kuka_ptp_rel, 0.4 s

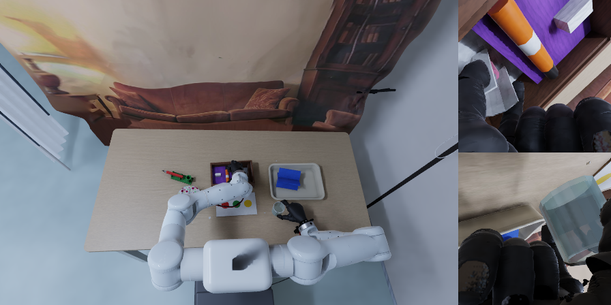R joints -43 -13 -33 -101 -2 -2 -67, 302 -270 58, 26 87 -42, -96 29 0, 55, tips -8 -110 196, 0 -178 198, -5 -135 119, 4 -134 105, 26 -135 103. L joints 34 -86 -1 -65 66 39 -51, 527 -29 53, 0 0 -100, 100 3 0, 36, tips 11 128 194, 17 176 191, -2 143 106, 14 142 90, 39 133 86. Camera -103 27 1410, 50 -2 -87, -4 -100 0

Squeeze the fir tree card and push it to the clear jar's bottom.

R: GRIP(44.2)
L: PTP_REL {A1 -2.20, A2 1.37, A3 -0.09, A4 -3.92, A5 0.27, A6 0.05, A7 -3.63}
L: GRIP(30.2)
